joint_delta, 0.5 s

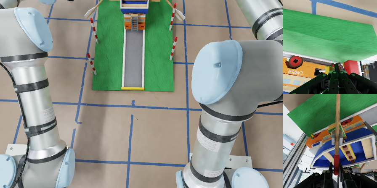R joints 96 -60 73 -132 -61 -234, 768 -40 291, 37 51 -78, -89 44 -13, 17. L joints -80 -142 -63 -59 36 261, 856 168 124, 20 -79 -59, 97 25 0, 0. Camera -4 -44 900, 39 1 -92, 5 -100 1

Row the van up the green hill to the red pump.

R500500500500500500501 L483529442555503472501
